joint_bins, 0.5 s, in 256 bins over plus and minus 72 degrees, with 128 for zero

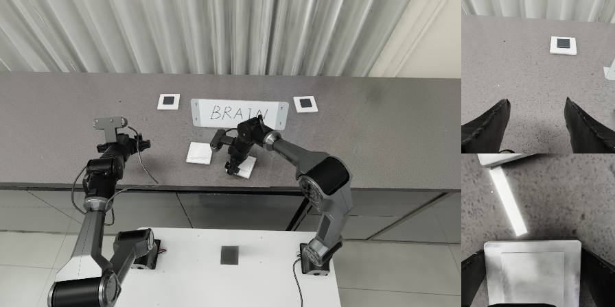R joints 40 102 -77 8 58 -34, 287 -12 17, 7 22 -97, 94 -35 -1, 86. L joints 10 49 -41 0 29 -1, 278 312 161, 83 13 -55, 13 -99 -4, 54. Camera -176 -23 785, 54 3 -84, 3 -100 -1

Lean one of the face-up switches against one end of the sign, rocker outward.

127 120 123 131 131 129 117 128 128 128 128 128 128 145
